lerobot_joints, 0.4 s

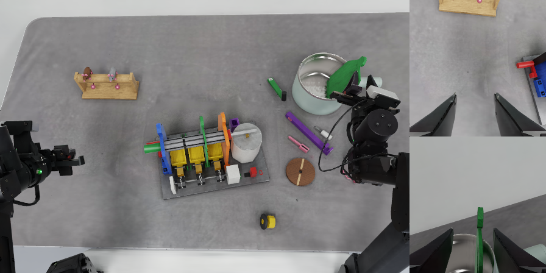R joints -8 104 38 69 -2 16, 484 -364 161, 99 -14 -2, -14 -95 -27, 37. L joints 19 54 58 -57 19 10, 251 332 214, 59 -9 -80, 2 -99 12, 33. Camera -1 2 866, 41 4 -91, 2 -100 -3
{"right_j1.pos": -8.2, "right_j2.pos": 104.2, "right_j3.pos": 38.0, "right_j4.pos": 68.7, "right_j5.pos": -1.9, "right_j6.pos": 16.2, "right_grip.pos": 42, "left_j1.pos": 18.6, "left_j2.pos": 54.4, "left_j3.pos": 57.8, "left_j4.pos": -57.1, "left_j5.pos": 18.7, "left_j6.pos": 9.8, "left_grip.pos": 38}

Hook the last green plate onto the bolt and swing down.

{"right_j1.pos": -9.7, "right_j2.pos": 106.3, "right_j3.pos": 39.1, "right_j4.pos": 70.1, "right_j5.pos": -3.3, "right_j6.pos": 16.8, "right_grip.pos": 42, "left_j1.pos": 18.6, "left_j2.pos": 54.4, "left_j3.pos": 57.8, "left_j4.pos": -57.1, "left_j5.pos": 18.7, "left_j6.pos": 9.8, "left_grip.pos": 39}
